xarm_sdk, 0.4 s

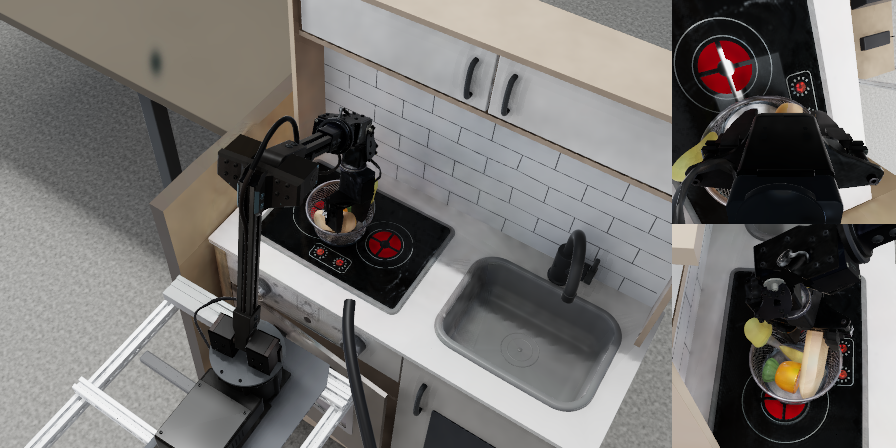R 272 14 62, -29 -9 -95, -93 27 26, 45. Camera -351 -361 1007, 51 32 -80, 53 -85 0
arm.set_servo_cartesian([272.3, 13.6, 61.6, 164.8, -9.5, -103.6])
arm.set_gripper_position(681)

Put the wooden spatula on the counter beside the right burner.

arm.set_servo_cartesian([272.0, 13.9, 60.9, 164.8, -9.6, -103.5])
arm.set_gripper_position(0)
